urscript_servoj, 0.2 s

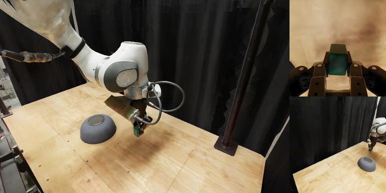R joints -35 37 21 -111 -23 144 -1, 599 -149 69, 0 0 -100, 1 -100 0, 28. Camera 296 -504 489, 61 63 -49, 71 -70 -2
servoj([-0.6135, 0.6478, 0.3744, -1.9349, -0.3987, 2.5123, -0.0091])
rq_move(172)

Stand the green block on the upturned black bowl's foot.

servoj([-0.6325, 0.4798, 0.4424, -2.0691, -0.3338, 2.4811, 0.0041])
rq_move(255)
